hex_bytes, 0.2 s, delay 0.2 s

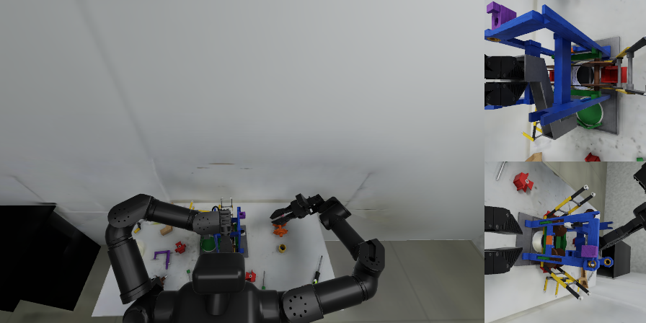R 189 1017 502, -81 57 -13, -16 0 99, 20. L -73 974 471, -4 86 51, -100 0 -8, 3. Camera 1232, 2 74 67, 100 -2 0

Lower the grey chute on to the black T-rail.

800800800800800800CCF8017FB8007FC7F97FADF7
